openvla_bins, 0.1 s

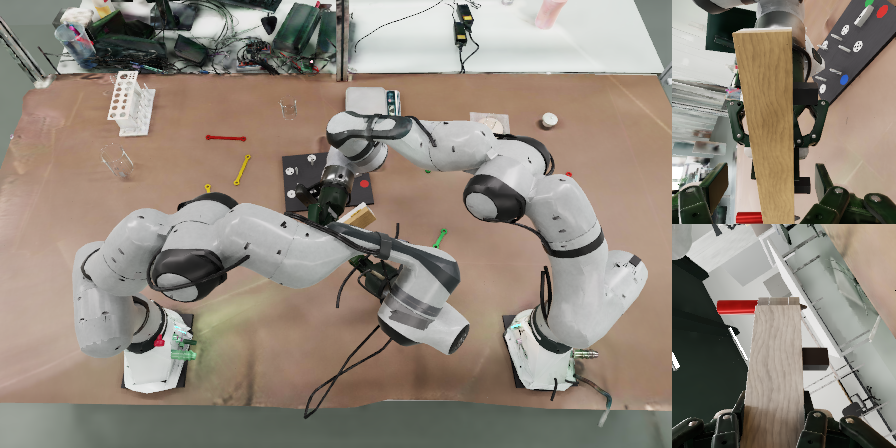R -42 60 1135, -23 86 -45, 49 50 71, 45. L 22 67 1090, -60 -41 69, 49 49 72, 74. Camera 1286, 0 -45 -89

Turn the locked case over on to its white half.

128 128 128 128 128 128 13 128 128 128 128 128 128 217
